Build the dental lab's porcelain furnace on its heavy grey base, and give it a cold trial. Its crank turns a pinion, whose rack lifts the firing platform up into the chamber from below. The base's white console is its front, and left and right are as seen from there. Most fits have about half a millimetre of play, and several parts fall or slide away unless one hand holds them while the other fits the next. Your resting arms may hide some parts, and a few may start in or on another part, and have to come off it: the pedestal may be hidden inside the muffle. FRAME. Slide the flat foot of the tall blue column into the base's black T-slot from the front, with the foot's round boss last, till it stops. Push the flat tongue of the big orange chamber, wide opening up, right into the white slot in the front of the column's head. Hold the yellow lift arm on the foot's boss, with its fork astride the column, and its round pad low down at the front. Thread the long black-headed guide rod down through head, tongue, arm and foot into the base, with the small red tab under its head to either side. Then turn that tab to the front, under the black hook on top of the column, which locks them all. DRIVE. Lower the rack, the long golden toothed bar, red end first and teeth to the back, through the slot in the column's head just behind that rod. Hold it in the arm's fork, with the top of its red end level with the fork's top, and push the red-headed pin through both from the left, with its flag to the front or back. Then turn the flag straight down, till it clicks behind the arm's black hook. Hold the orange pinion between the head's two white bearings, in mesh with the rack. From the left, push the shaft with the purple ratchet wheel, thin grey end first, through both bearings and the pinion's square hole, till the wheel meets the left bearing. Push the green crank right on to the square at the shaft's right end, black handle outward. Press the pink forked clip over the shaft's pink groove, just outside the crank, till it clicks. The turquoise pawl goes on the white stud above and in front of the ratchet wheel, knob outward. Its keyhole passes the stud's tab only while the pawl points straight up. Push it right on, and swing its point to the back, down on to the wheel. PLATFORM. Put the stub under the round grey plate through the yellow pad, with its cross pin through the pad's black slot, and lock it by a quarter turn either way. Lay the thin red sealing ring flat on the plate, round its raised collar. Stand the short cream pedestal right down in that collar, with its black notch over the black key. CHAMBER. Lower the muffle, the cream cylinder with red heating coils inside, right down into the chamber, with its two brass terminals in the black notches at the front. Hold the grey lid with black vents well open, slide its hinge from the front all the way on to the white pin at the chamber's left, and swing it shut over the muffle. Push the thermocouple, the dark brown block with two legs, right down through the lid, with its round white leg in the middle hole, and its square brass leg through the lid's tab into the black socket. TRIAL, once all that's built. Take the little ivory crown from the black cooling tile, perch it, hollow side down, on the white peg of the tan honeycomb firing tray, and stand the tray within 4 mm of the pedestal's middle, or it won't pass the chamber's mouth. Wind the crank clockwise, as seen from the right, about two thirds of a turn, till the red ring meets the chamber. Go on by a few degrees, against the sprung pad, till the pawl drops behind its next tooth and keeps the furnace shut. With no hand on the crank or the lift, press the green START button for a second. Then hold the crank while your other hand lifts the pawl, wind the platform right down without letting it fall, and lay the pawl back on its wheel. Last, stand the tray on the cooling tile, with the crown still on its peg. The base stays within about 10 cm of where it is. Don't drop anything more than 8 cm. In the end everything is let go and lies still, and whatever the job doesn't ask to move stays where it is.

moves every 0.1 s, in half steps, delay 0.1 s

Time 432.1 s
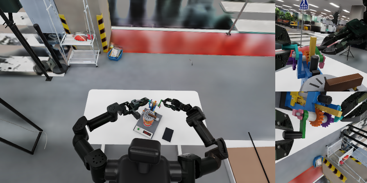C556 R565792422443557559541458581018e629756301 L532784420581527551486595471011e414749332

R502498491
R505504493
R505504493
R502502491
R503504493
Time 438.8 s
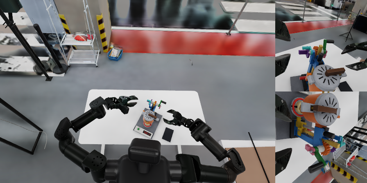C556 R564798391444559557554474580062e640744279 L507770409576552539473580446031e397734321

R469558467489508514500 L504500497
R468560470489508514500 L504500497
R468560472489508514500
R461556477489508514500
R452552483491508516500
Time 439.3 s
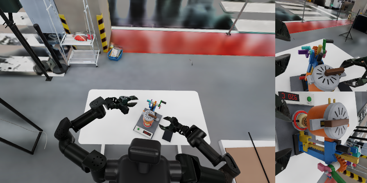C556 R556813383441558556562489578062e636753275 L507770409576552539473580446031e397734321

R451542489494508513500e463560487
R468526494496506509500e474542491
R468512504500504508500
R469508510502504508500
R465504511504504507500
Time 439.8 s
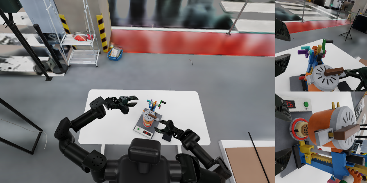C556 R547822381439555557567498574062e629764273 L507769409576552539473580446031e397734321

R474500511503504505500
R477500509
R483500507503502504500
R485500507
R485500505
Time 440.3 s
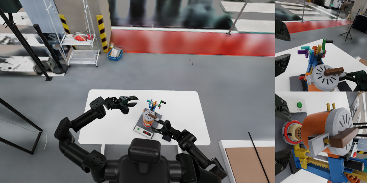C556 R541823382438552559569499573062e625769273 L507769409576552539473580446031e397734321

R485500507501502504500
R487500507
R493500504
R497496505
R499496504
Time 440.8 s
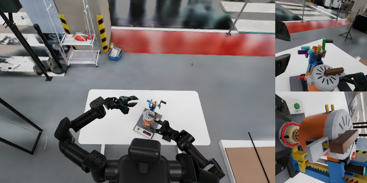C556 R539824383438551560569500572062e623772273 L507769409576552539473580446031e397734321

R500496502
R500498502
R500498502
hold
R488508513
R476516525
R471518526
R474514522
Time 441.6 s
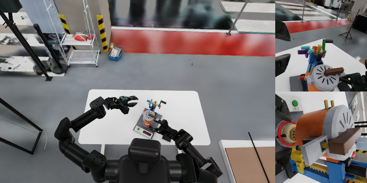C556 R536826386438551560570499572062e621774276 L507770409576552539473580446031e397734321

R479512516
R484510513
R488508511
R487508509
R487508509
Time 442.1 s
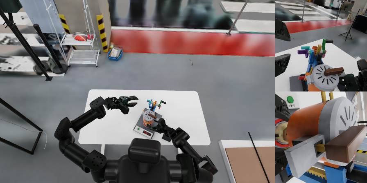C556 R532829390438550560570499572062e616778280 L507770409576552539473580446031e397734321

R487508509
R489506508
R493504504
R496502501
hold
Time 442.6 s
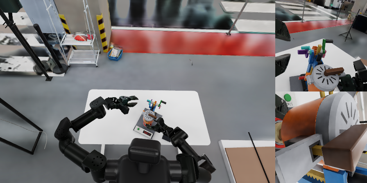C556 R530830392438550560570499572062e614779282 L507770409576552539473580446031e397734321

hold
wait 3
R500500498500498500460
R500500500500498500460
R500500502502500500460
R500500500502500500462
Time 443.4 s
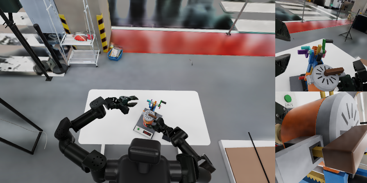C556 R530830392437550560569500573039e614779282 L507770409576552539473580446031e397734321

R500500498500500500462
R500500498500500500462
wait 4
R505492497
R509486492
R530484476
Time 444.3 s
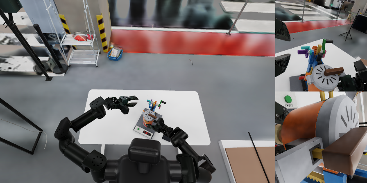C556 R530829391437550560569499573039e615778281 L507770409576552539473580446031e397734321

R547484460
R549490460
R554504465497500496490
R561518468495498497490
R567524466493498495490
